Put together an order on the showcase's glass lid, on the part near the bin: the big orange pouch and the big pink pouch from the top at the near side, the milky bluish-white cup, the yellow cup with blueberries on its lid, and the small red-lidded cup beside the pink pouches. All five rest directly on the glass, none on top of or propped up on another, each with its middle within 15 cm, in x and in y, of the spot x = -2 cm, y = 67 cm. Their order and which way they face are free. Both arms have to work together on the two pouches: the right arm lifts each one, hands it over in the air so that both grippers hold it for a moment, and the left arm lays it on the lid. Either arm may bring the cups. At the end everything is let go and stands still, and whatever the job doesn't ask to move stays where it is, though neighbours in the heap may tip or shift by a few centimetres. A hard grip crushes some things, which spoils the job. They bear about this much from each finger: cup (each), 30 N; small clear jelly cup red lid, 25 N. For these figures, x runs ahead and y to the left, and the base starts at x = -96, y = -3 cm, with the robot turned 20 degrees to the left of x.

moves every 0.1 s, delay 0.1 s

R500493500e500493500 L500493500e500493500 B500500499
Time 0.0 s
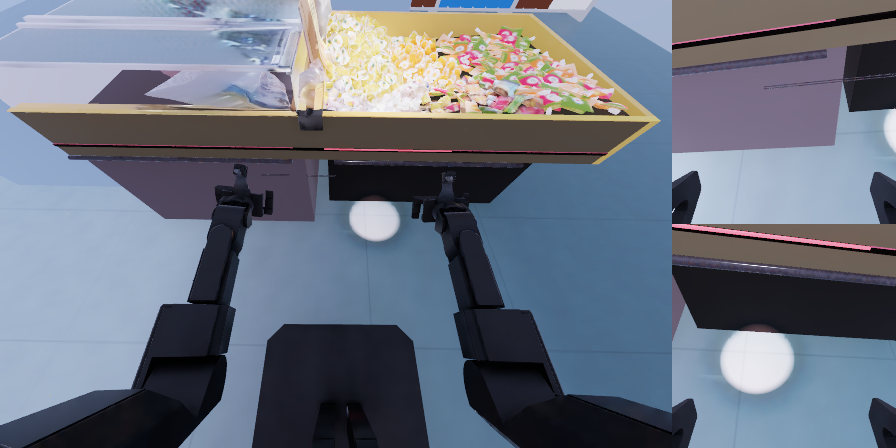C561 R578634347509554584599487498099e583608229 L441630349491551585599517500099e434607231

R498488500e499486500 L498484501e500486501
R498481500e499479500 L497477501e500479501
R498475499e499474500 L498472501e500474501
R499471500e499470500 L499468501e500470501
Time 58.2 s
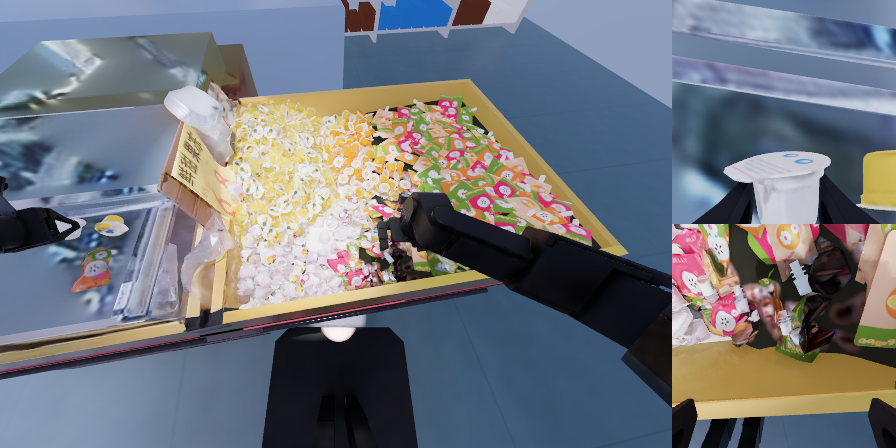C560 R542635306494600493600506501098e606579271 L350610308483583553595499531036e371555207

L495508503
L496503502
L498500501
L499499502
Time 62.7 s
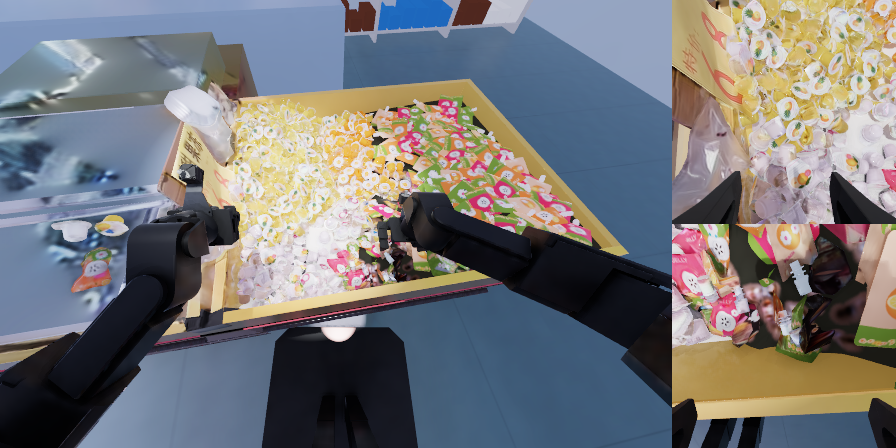C560 R542635306494600493600506501098e606579271 L446605313496571570600503504051e400594228

L567542516494500495500
L564549515487498492500
L556551518487496494500
L552555517487496495500
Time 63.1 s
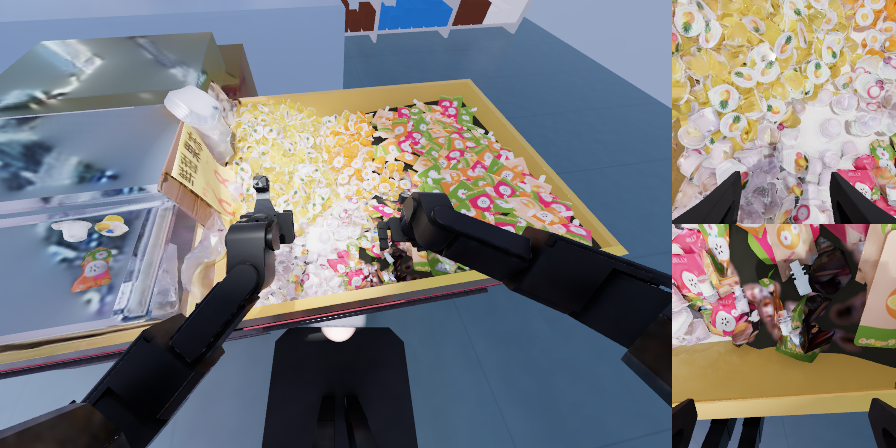C560 R542635306494600493600506501098e606579271 L469622320499578562600496507051e422606236

L549560515487497495500
L547562514486497494500
L545562513486496495500
L545560514486496495500
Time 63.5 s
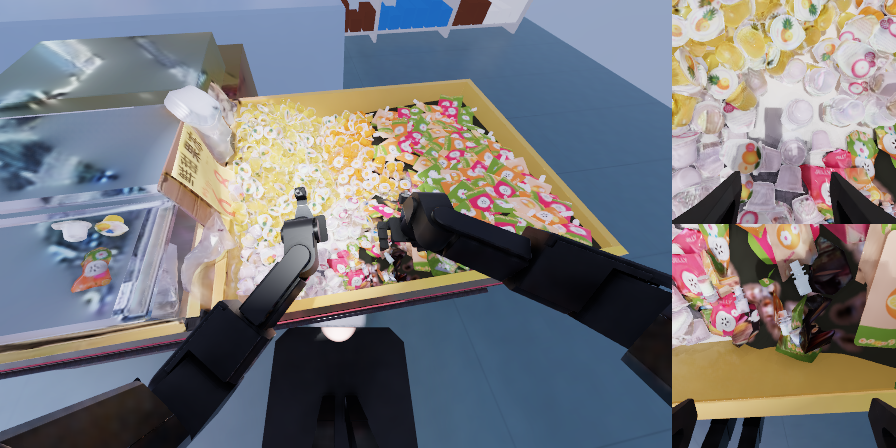C560 R542635306494600493600506501098e606579271 L488648326501588548599491513051e442610244

L539554511487497495500
L529548510489496496500
L517544504490497497500
L513541500490499498500
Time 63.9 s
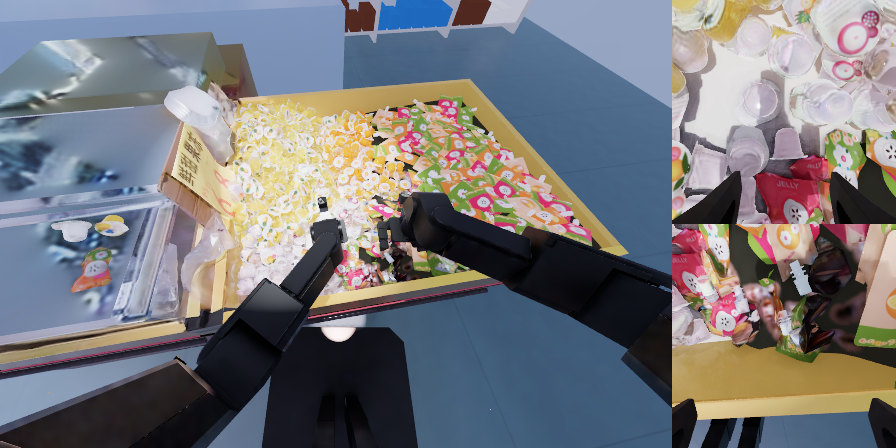C560 R542635306494600493600506501098e606579271 L497665330503593538598489517051e453609250

L507530498492499499500
L507520498494499498500
L510507500497499497500e503496509
L510500500e502497507
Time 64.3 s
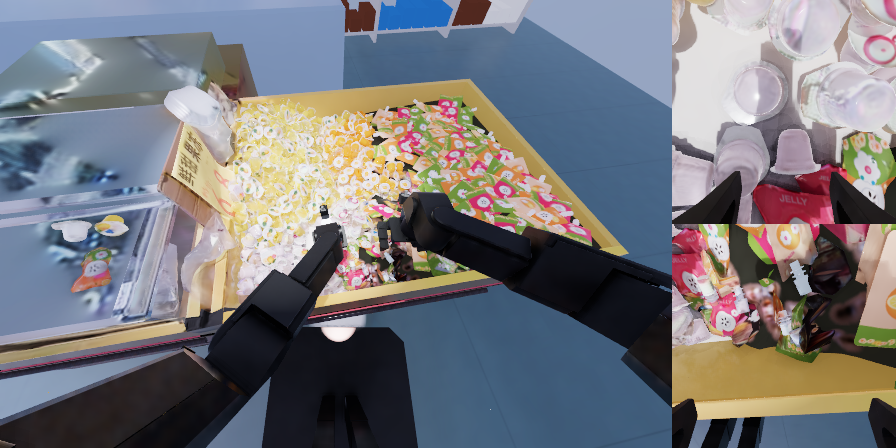C560 R542635306494600493600506501098e606579271 L496675329504595530597490521051e456608254

L508496503
L508497501
L508497501
L508497501
L505498501
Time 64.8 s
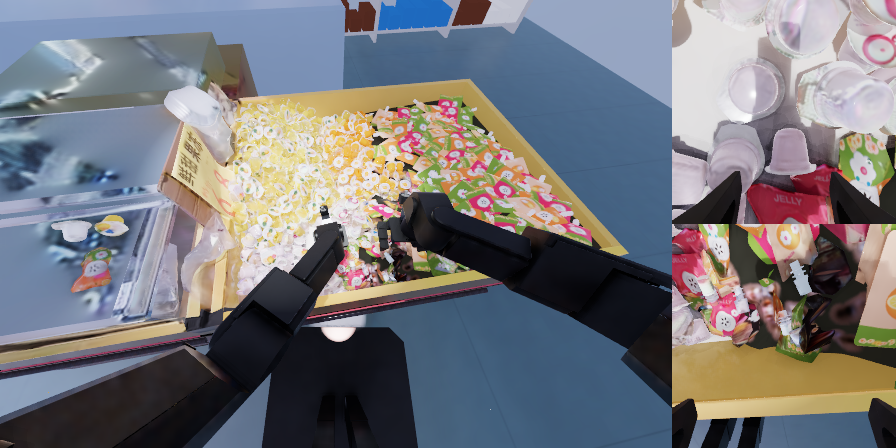C560 R542635306494600493600506501098e606579271 L497674330504595530597490520051e456608255

L504499500
L504499499
L504499500
L504498500
L503498500
L503498500
L502499500
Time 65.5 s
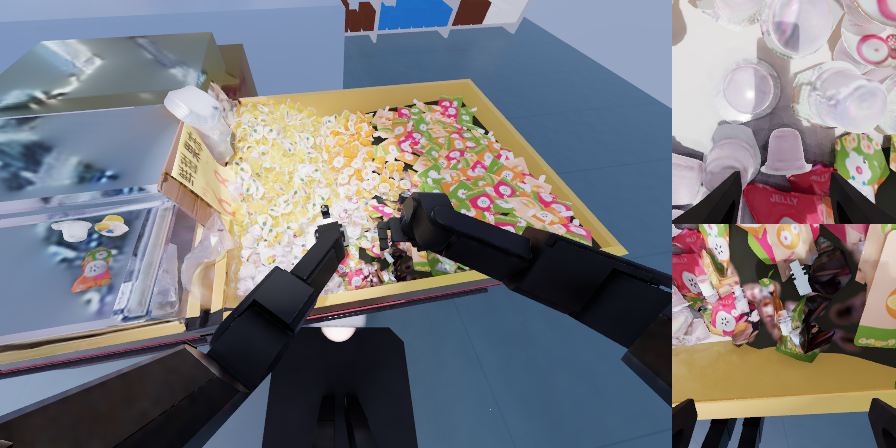C560 R542635306494600493600506501098e606579271 L498674330504595530597490520051e456608255

L502499500
hold
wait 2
L501506500500502501495
L503514501499504502495
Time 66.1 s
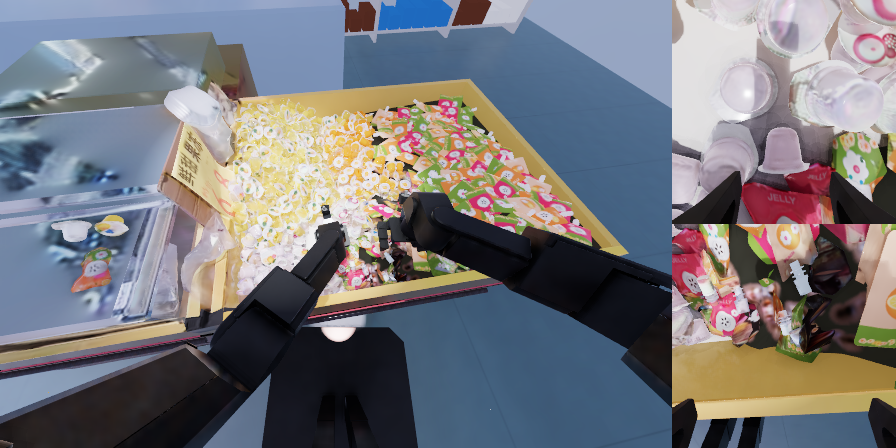C560 R542635306494600493600506501098e606579271 L499675330504595531598490518049e457607256

L502520499497503502492
L500521499497502502493
L498520498498501502495
L496520497
